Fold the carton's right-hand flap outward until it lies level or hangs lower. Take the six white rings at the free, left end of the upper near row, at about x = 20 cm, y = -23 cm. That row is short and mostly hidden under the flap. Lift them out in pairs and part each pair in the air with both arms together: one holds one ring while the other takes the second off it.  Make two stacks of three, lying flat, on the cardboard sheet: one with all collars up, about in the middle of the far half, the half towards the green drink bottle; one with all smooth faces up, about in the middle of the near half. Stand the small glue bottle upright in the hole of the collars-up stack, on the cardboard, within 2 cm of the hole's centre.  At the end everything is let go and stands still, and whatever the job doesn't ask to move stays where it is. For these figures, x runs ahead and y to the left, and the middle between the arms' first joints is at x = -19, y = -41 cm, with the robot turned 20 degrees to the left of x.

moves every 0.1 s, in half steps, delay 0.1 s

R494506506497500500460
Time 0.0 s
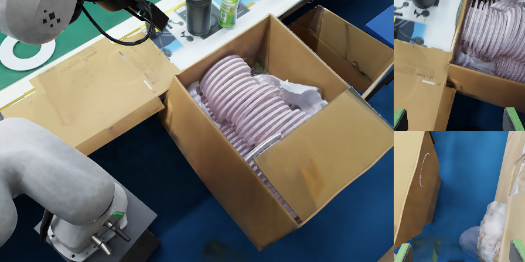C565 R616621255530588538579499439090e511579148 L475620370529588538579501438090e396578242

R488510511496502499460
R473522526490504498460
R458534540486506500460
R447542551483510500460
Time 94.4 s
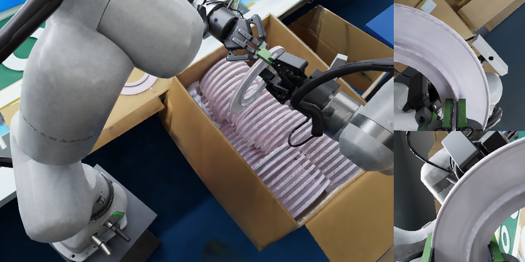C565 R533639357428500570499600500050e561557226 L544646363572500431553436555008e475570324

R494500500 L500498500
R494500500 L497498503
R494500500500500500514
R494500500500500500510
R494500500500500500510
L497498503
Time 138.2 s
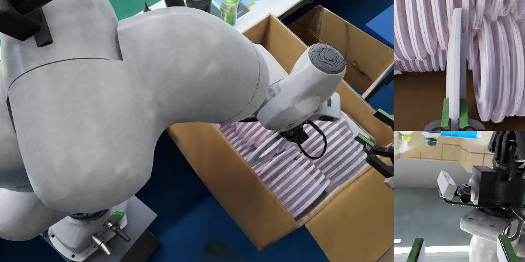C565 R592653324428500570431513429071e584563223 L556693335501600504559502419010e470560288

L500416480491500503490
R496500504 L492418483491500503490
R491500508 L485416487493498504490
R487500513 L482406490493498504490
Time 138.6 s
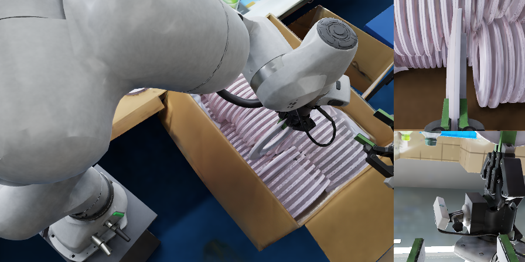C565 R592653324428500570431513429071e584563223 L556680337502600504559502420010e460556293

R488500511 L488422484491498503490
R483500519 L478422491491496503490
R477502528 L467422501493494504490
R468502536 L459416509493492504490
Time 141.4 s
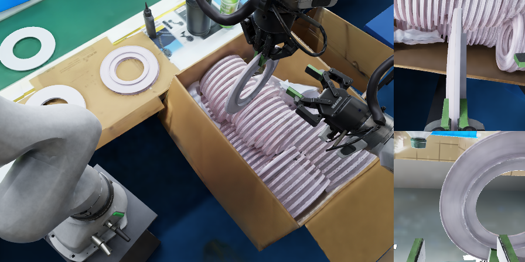C565 R558653355427500569432513428071e575565234 L534638355500600501572501430010e424553311

R491502531 L501502496
R494502528 L501502496
R497504523 L501502496
R501504521 L501502496
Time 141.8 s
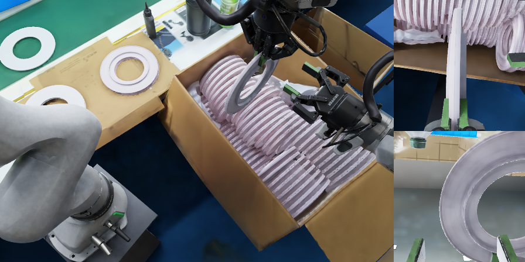C565 R556653356427500569432513428071e575565235 L534638355500600501572501430010e424553311

R504504518 L501502496
R504502518
R504502518
R501502516
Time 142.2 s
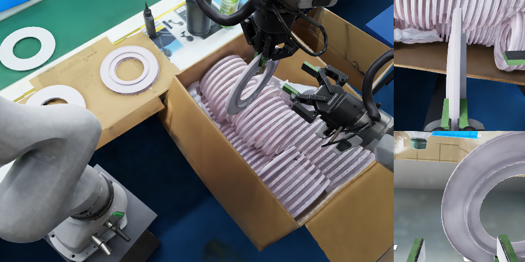C565 R556653357428500569431513428071e575565235 L535638354500600500572500430010e424553311

R501502510
R501500504
hold
R504498499
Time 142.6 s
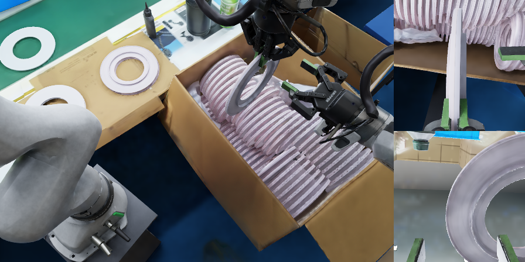C565 R556653359428500569431513429071e575566236 L535638354500600500572500430010e424553311

R503498497
hold
hold
hold
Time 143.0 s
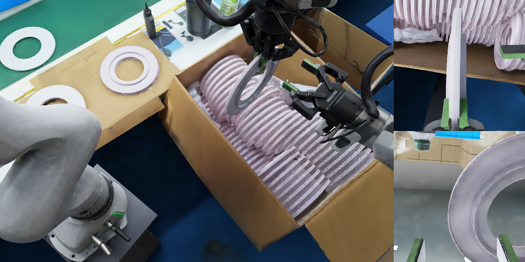C565 R557653359428500570431513429071e575566236 L535638354500600500572500430010e424553311

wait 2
R491500503
R484500507
R469502519
R456504532
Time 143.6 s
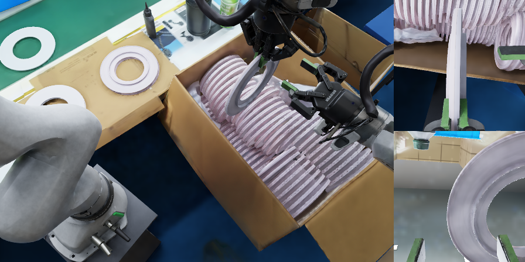C565 R555653360428500570431513429071e575566237 L535638354500600500572500430010e424553311

R448504539
R445506544
R453506543
R461506540
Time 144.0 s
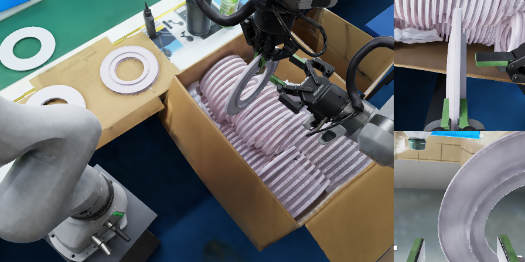C565 R548653364428500570431513429071e574566238 L535638354500600500572500430010e424553311

R475506532
R484506527
R491506520
R494504514
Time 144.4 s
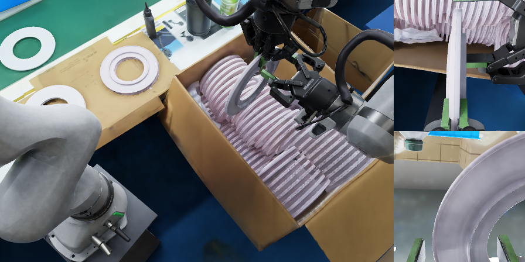C565 R544653367428500570431513429071e573568240 L535638354500600500572500430010e424553311

R496504510
R497504508
R497504508
R497504508
R496504507501500499460
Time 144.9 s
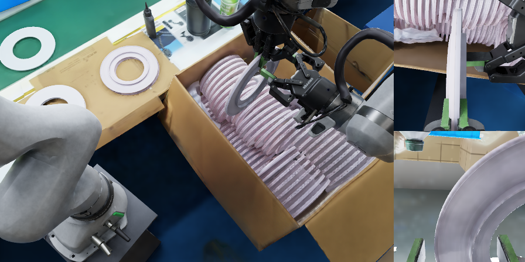C565 R544653368428500570431513429071e573568241 L535638354500600500572500430010e424553311

R497504506500500500460
R500504503500500500460
R503502500500500500460
R504502499500500500460
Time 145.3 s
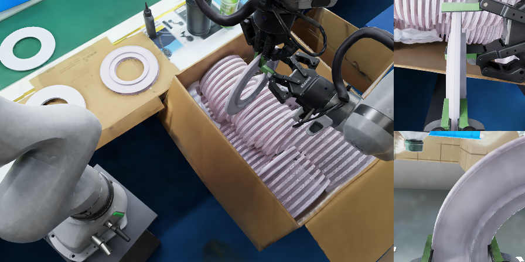C565 R543653369428500570431514429050e573568241 L535638355500600500572500430010e424553311

R504502499500500500460
R504502499500500500460
hold
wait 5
L499500499501500501524
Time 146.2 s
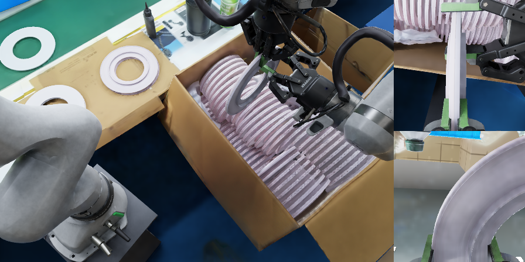C565 R544653369428500570431514429050e573568241 L535638355501600500572499430010e424553311

L499500499501500501524
L499500499501500501524
R496496499 L497500500501498501512
R489488500 L494500503
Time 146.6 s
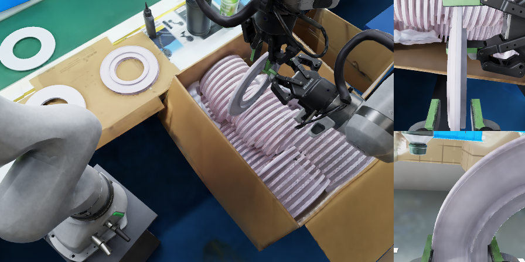C565 R545655369429501570430513430050e573569242 L535638354501600500571499430034e424553311

R486484500 L494502506
R489484500 L494502506
R490488498 L494500506
R496492496 L494500506
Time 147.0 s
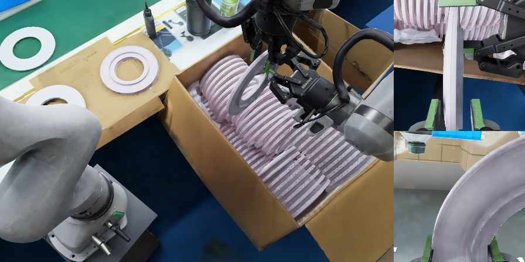C565 R544654370428500570431514429050e573569242 L535638354500600500571500430034e424553311

R499494496 L497500506
R500496494 L497500506
R500496494
R500498494
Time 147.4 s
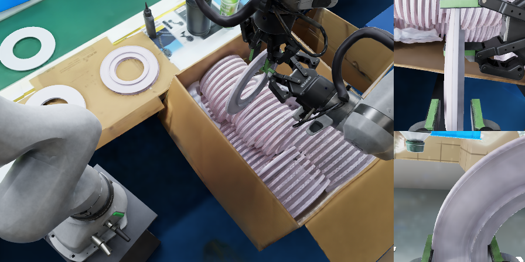C565 R544654370428500570431514429050e573569242 L535638354500600500572500431034e424553311

R500500494 L500480500
R500502494 L500462500
R500502494 L500432503500500500500
R501502496 L498410507497500497500
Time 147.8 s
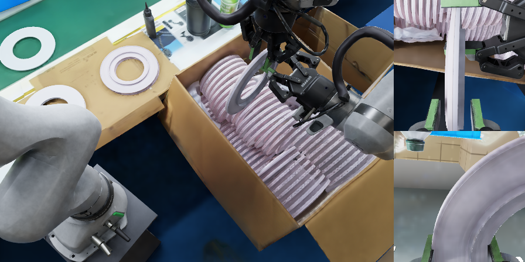C565 R544653370428500570431514429050e573569242 L534636354500600500572500431034e423553311

L498420507
L491442517485494493500
L483466525472490488500
R501496499503500497490 L477486536461486485500
